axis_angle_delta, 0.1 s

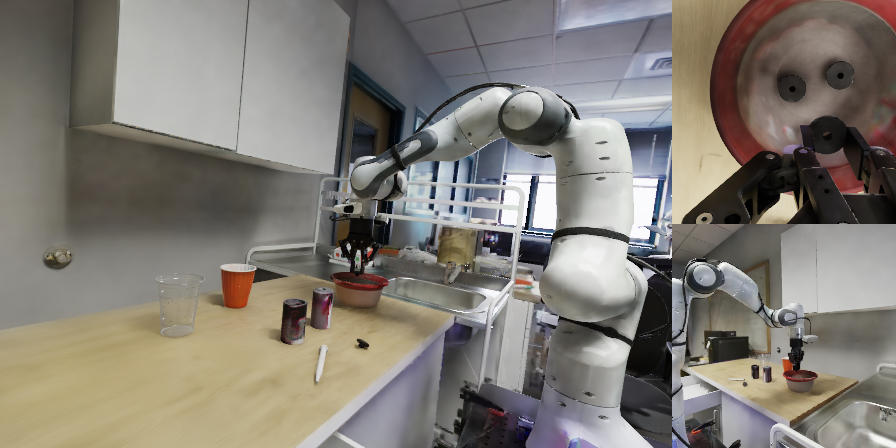R 565 -151 267, -1 0 -100, -99 -13 1, 30. Camera 85 741 464, 54 -84 -6, -83 -54 9

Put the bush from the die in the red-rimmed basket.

position: 1.2 -4.8 -3.5; rotation: 0.00 -0.01 1.00 17.0; gripper: 0.0
